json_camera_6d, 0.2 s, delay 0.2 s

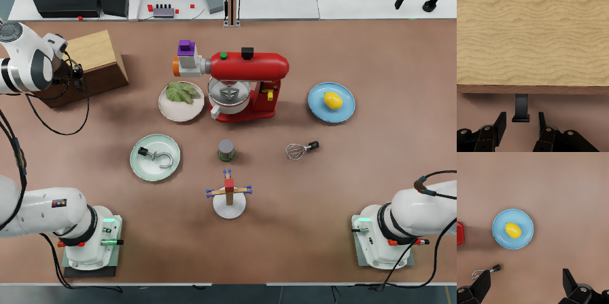R 515 -406 760, 7 39 92, 100 -2 -7, 89. L -604 -275 1070, -7 13 99, 94 -33 11, 44. Camera 1058, -1 -36 -93
{"right": {"position": [0.515, -0.406, 0.760], "rotation": [0.007, -0.922, 0.387, 0.997, -0.022, -0.070], "gripper": 0.089}, "left": {"position": [-0.604, -0.275, 1.070], "rotation": [-0.342, -0.934, 0.101, 0.937, -0.332, 0.106], "gripper": 0.044}}

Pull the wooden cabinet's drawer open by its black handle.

{"right": {"position": [0.515, -0.406, 0.760], "rotation": [0.007, -0.922, 0.387, 0.997, -0.022, -0.070], "gripper": 0.089}, "left": {"position": [-0.610, -0.281, 1.068], "rotation": [-0.341, -0.936, 0.084, 0.936, -0.330, 0.119], "gripper": 0.044}}
